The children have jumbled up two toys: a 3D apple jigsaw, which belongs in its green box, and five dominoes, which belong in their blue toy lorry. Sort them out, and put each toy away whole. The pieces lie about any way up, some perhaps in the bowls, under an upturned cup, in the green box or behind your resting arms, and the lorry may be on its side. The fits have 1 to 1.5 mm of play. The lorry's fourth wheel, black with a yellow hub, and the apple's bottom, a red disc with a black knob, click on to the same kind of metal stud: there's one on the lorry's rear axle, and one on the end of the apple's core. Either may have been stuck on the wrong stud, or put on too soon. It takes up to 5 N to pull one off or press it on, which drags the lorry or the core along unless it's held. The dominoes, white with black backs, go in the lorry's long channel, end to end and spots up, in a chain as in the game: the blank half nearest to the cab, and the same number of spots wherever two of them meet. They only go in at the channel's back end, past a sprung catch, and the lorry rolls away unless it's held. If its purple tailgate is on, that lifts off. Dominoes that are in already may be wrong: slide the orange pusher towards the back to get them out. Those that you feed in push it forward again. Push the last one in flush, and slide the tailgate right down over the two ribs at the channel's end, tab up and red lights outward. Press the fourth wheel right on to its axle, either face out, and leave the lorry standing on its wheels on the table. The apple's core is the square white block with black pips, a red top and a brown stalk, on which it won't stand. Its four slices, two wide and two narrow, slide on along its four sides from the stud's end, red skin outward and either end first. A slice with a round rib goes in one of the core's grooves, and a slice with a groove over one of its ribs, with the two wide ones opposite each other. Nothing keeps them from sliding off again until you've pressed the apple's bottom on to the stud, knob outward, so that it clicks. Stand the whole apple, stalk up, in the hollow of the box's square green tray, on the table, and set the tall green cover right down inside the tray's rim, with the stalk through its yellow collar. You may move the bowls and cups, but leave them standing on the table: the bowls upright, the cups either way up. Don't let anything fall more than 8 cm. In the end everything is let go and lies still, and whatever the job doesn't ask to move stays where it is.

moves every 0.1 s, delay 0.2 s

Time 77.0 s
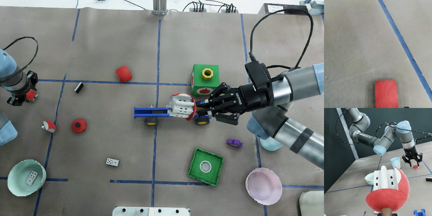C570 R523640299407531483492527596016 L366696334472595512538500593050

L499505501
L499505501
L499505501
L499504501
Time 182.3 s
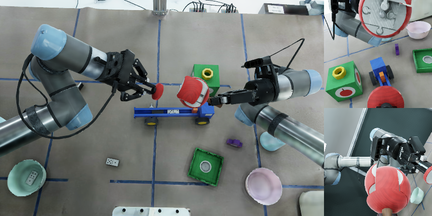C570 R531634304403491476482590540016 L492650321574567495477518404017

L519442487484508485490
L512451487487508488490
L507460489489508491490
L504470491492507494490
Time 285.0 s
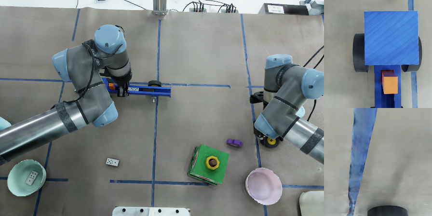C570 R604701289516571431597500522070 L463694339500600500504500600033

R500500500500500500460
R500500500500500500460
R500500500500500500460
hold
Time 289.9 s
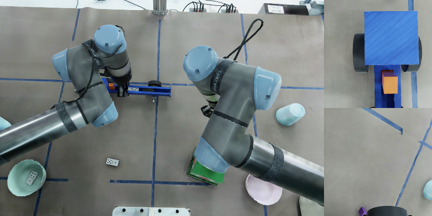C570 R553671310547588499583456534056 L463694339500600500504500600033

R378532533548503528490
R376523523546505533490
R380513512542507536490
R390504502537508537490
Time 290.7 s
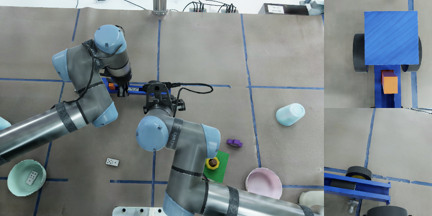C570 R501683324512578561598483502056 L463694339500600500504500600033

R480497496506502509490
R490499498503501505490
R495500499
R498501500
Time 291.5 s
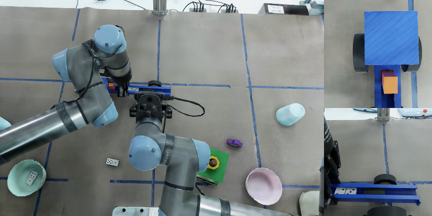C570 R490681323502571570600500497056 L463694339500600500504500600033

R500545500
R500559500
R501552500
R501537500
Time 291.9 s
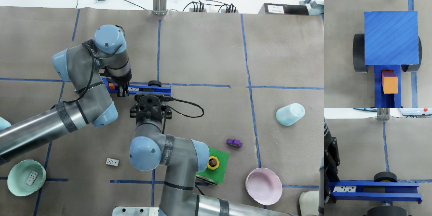C570 R490685323502571570600500497056 L463694339500600500504500600033

R501521499
R501510500
R500504500
hold
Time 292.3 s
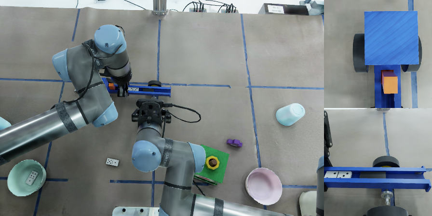C570 R490696323502571570600500497056 L463694339500600500504500600033

hold
hold
hold
hold
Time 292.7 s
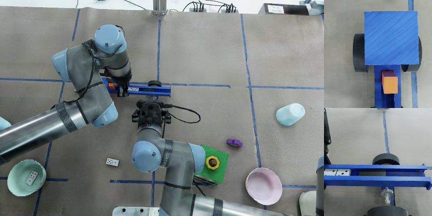C570 R490697323502571570600500497056 L463694339500600500504500600033

hold
hold
hold
hold
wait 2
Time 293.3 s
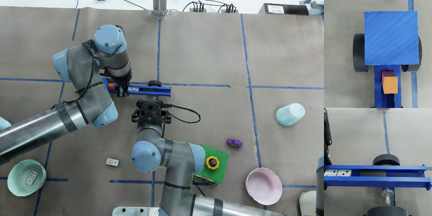C570 R490696323502571570600500497056 L463694339500600500504500600033

hold
R501501501
R501501502
R501501503
R501501504
R502501504500501500490
R501501504
R501501504
R501501504
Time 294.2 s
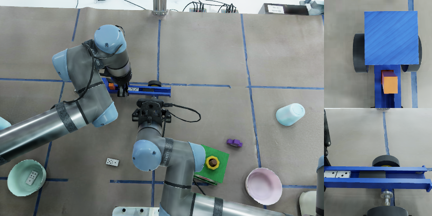C570 R490696323502571570600500497056 L463694339500600500504500600033

R501501504
R500501504499501500490
R500500504
R500500503
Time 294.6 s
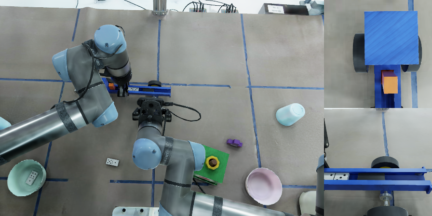C570 R490697324503571570600500496056 L463694339500600500504500600033

R500500502
hold
hold
hold
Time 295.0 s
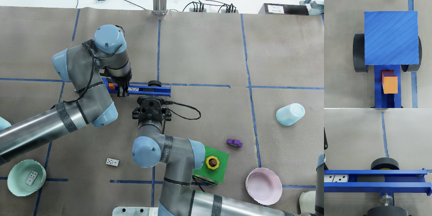C570 R490696325503572570600500496056 L463694339500600500504500600033

hold
hold
R500501501
hold
R500500502
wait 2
R500500502
R500500502
R500500502
R500500502
R500500502
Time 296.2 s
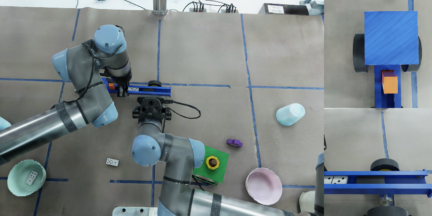C570 R490697326503572570600500495056 L463694339500600500504500600033

R500500502
R500500503
R500500503
R500500504
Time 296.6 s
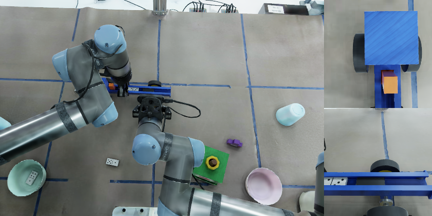C570 R490697327503572570600500495056 L463694339500600500504500600033

R500499504
R500499504
R500499504
R500500503
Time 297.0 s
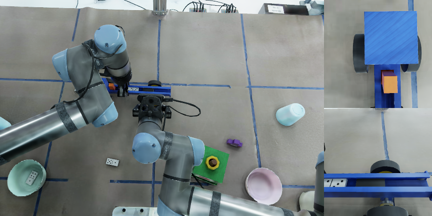C570 R490697328503572570600500495056 L463694339500600500504500600033

R500500503
R500500503
R500500503
R500500504
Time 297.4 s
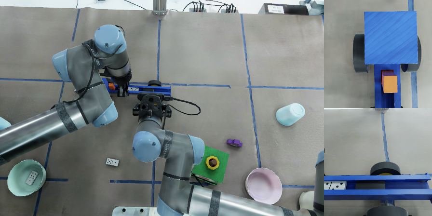C570 R490697328503572570600500495056 L463694339500600500504500600033

R500500503
R500500503
R500500503
R500500503
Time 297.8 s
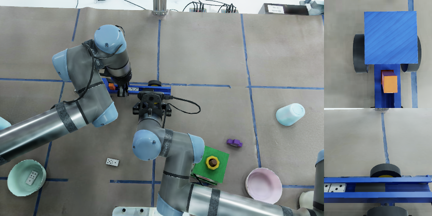C570 R490697330503572570600500495056 L463694339500600500504500600033

R500500503
R500500502
R501500502
hold
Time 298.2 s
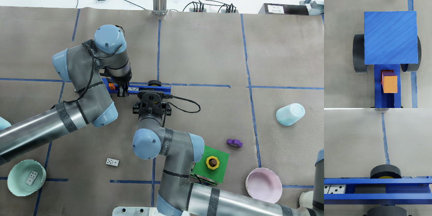C570 R490697330503572570600500495056 L463694339500600500504500600033

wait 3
R500499501501501500514
R500499501501501500512
R500499501501501500512
R500499500500501500512
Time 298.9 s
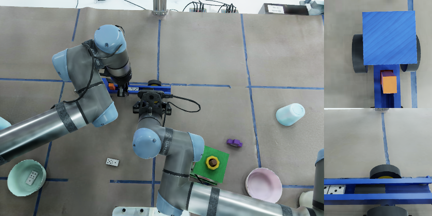C570 R490697331503572570600500495056 L463694339500600500504500600033

R500499500500500500510
hold
hold
hold
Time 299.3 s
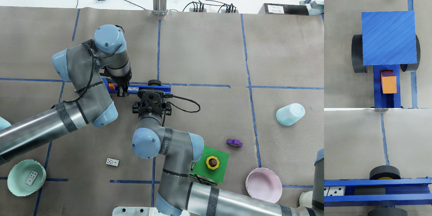C570 R490697331503571570600500495068 L463694339500600500504500600033

hold
hold
hold
hold
hold
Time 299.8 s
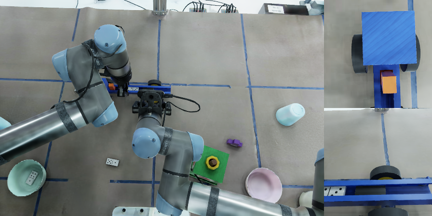C570 R490697331503572570600500495068 L463694339500600500504500600033

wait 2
L500501500
L500503500
L500504500
L500505500
R500498497 L500504500
R500495495 L500502500
R500493492
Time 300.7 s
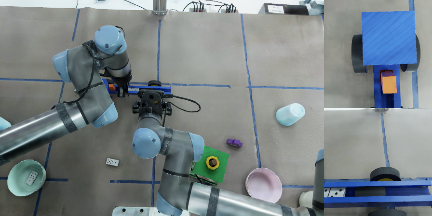C570 R490697331503572570600500495068 L463695339500600499504501600033

R500492491
R500492491
R500492492
R500493492
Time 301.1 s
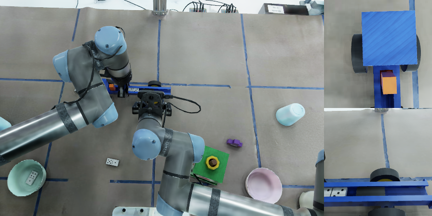C570 R490695329503572570600500495068 L463695339500600500504500600033

R500493493
R500494493
R500495494
R500495495
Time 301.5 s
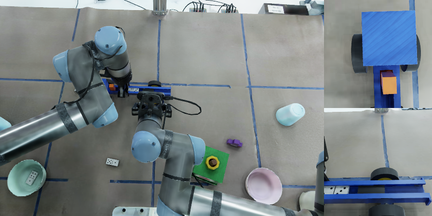C570 R490694328503572570600500495068 L463695339500600500504500600033

R500496495
R500496495
R500496496
R500496496
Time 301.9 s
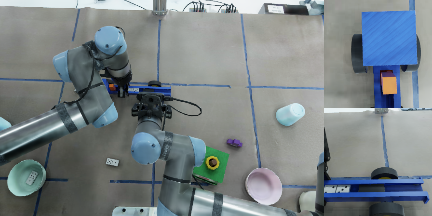C570 R490692326503572570600500495068 L463695339500600500504500600033

R500497496
R500497496
R500497496
R500497497
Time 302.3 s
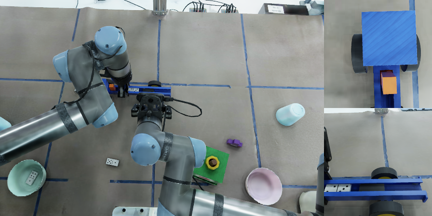C570 R490692326503572570600500495068 L463695339500600500504500600033

R500497497
R500497497
R500497496
R500497496
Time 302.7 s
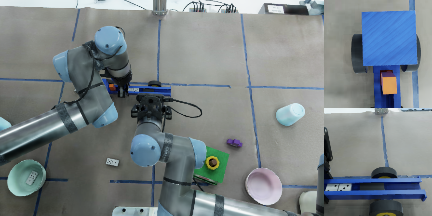C570 R490691325503572570600500495068 L463695339500600500504500600033

R500498497
R500498498
hold
hold
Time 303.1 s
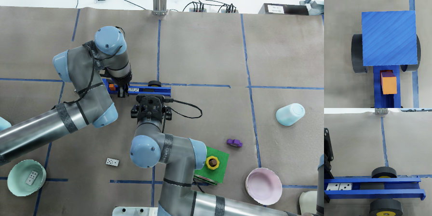C570 R490690324503572570600500495068 L463695339500600500504500600033

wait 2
L499500500500500500516
L499500500500500500516
L499500500500500500516
L499500500500500500516
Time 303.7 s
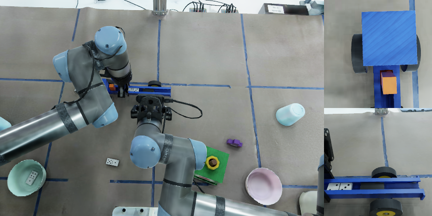C570 R490690324503572570600500495068 L463695339500600500504500600033

L500500500500500500513
hold
hold
hold
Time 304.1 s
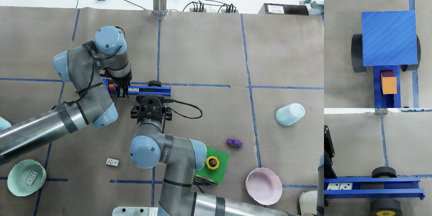C570 R490690324503571570600500495068 L463695339500600500504500600049

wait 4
L499484500
L500468500
L500452500
L499441502
L499452501
L499466501
L499479501
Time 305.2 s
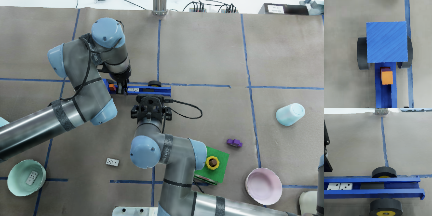C570 R490690324503571570600500495068 L463686339500600499504501600049

L499489501
L499494501
L500496501
L500498501
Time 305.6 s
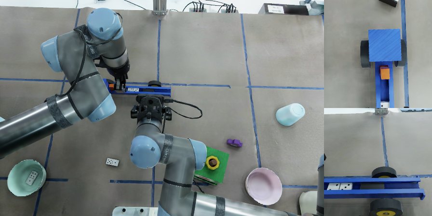C570 R490690324503571570600500495068 L463680339500600499504501600049

hold
hold
hold
L496500502500499498500
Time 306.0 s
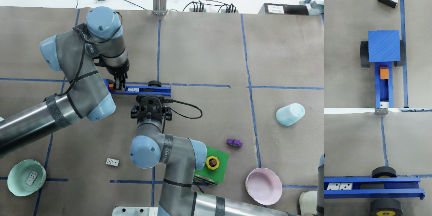C570 R490690324503572570600500495068 L463679339500600500504500600049

L485499506500499492500
L468495509500498484500
L451488508500498476500
L438479504500499471500
L434473497500501471500
L442473493500501476500
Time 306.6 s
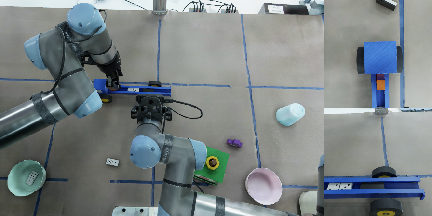C570 R490690324503572570600500495068 L457678341511599499502500600049

L458479492500502484500
L474487494500501491500
L486493496500501495500
L493497498
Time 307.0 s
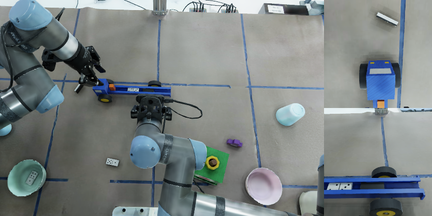C570 R490690324503572570600500495068 L443672341531595499503500600049

L497499499
hold
hold
hold
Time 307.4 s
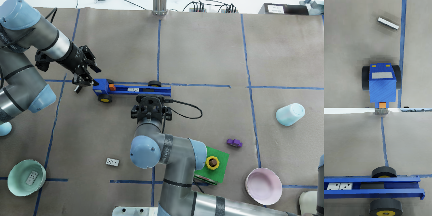C570 R490690324503572570600500495068 L440671340534594499504500600049

hold
hold
L499506499500499500516
L498512499499499500516
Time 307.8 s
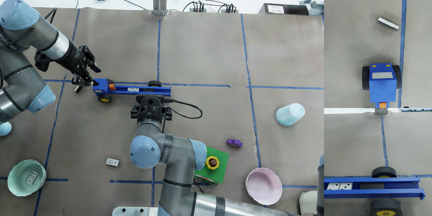C570 R490690324503572570600500495068 L440671340534594499504500600049

L496518499499499501516
L496522498499499501516
L496522498
L496521498
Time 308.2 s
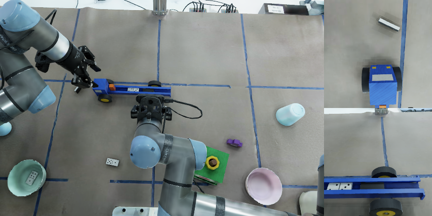C570 R490690324503572570600500495068 L440673340534594498503501600063

L496520498
L496518498
L497516498
L498515498
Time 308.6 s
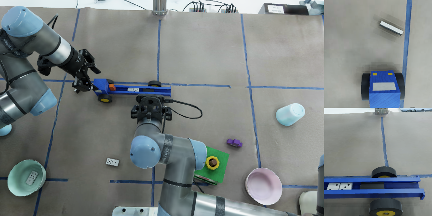C570 R490690324503572570600500495068 L439677340534594498502501600065

L500514498
L501513499
L502512499
L503510499
